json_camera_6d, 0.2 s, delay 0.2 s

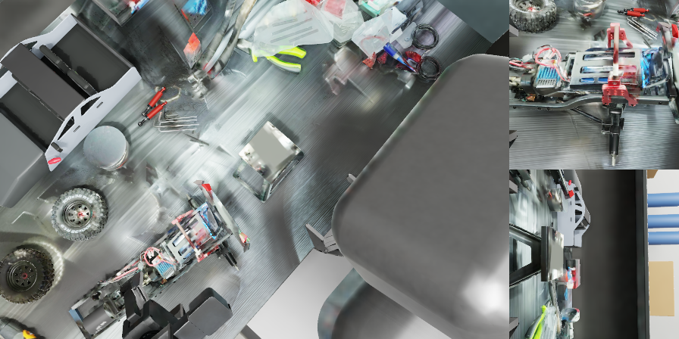R 113 44 804, -75 -65 12, 66 -74 15, 106. L -164 206 784, -17 -36 92, 63 67 38, 86. Camera 898, 0 -19 -98
{"right": {"position": [0.113, 0.044, 0.804], "rotation": [0.005, -0.191, -0.982, 0.662, -0.735, 0.146], "gripper": 0.106}, "left": {"position": [-0.164, 0.206, 0.784], "rotation": [0.756, -0.645, -0.110, 0.631, 0.675, 0.383], "gripper": 0.086}}

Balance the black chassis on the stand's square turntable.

{"right": {"position": [0.113, 0.044, 0.804], "rotation": [0.003, -0.193, -0.981, 0.660, -0.736, 0.147], "gripper": 0.106}, "left": {"position": [-0.178, 0.193, 0.776], "rotation": [0.751, -0.647, -0.131, 0.658, 0.721, 0.216], "gripper": 0.090}}
